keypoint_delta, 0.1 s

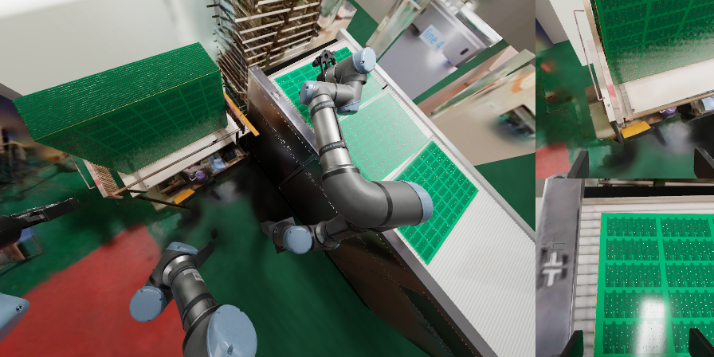R 295 591 624, -26 87 43, 81 -4 58, 88. L -495 494 25, -15 88 45, 94 -1 34, 88. Camera 674, 16 96 25, 99 -16 0

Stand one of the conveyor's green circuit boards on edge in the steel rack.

R495502505507507487507508487 L501488509489495500522502510
